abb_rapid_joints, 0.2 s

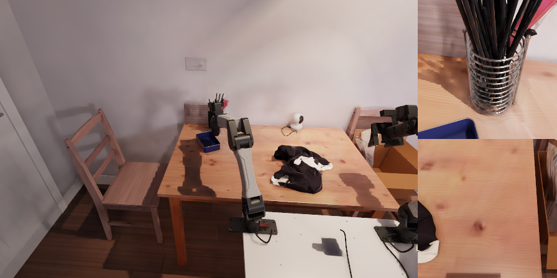R joints 1 73 71 -42 -1 -1, 335 -299 232, 72 2 -69, 3 -100 0, 74. L joints 20 131 111 -8 10 5, 608 494 144, 87 13 -47, 15 -99 2, 39. Camera -601 446 852, 83 6 -55, 7 -100 0
T_ROB_R: MoveAbsJ [0.6,72.9,70.9,-41.8,-0.8,-0.8], vmax, fine, tool0;
T_ROB_R: g_MoveTo 74.0;
T_ROB_L: MoveAbsJ [20.1,131.3,111.1,-8.3,10.1,4.6], vmax, fine, tool0;
T_ROB_L: g_MoveTo 38.9;

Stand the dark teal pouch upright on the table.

T_ROB_L: MoveAbsJ [20.6,125.9,105.0,-7.5,23.0,11.6], vmax, fine, tool0;
T_ROB_L: g_MoveTo 32.0;
